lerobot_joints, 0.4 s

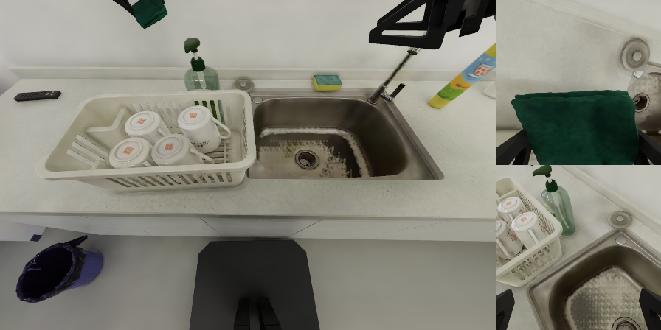R joints -75 68 61 -113 -102 9 49, 531 -196 308, 43 74 -51, 81 -56 -13, 99. L joints 103 -28 -96 47 111 32 -81, 760 264 281, 21 -21 -96, 21 -94 26, 77. Torso joints 78. Base. Camera 220 24 413, 51 -1 -86, -2 -100 0
{"right_j1.pos": -75.4, "right_j2.pos": 68.2, "right_j3.pos": 61.1, "right_j4.pos": -112.6, "right_j5.pos": -101.8, "right_j6.pos": 9.4, "right_j7.pos": 48.9, "right_grip.pos": 99, "left_j1.pos": 102.8, "left_j2.pos": -28.0, "left_j3.pos": -96.4, "left_j4.pos": 46.6, "left_j5.pos": 111.2, "left_j6.pos": 31.8, "left_j7.pos": -80.8, "left_grip.pos": 77, "t1.pos": 78.1, "forward.pos": 0.0, "left.pos": 0.0, "turn_left.pos": 0.0}

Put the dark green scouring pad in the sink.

{"right_j1.pos": -72.5, "right_j2.pos": 68.3, "right_j3.pos": 61.0, "right_j4.pos": -111.3, "right_j5.pos": -101.5, "right_j6.pos": 15.9, "right_j7.pos": 44.2, "right_grip.pos": 99, "left_j1.pos": 105.2, "left_j2.pos": -36.8, "left_j3.pos": -93.9, "left_j4.pos": 64.1, "left_j5.pos": 114.7, "left_j6.pos": 28.5, "left_j7.pos": -69.0, "left_grip.pos": 60, "t1.pos": 78.1, "forward.pos": 0.0, "left.pos": 0.0, "turn_left.pos": 0.0}
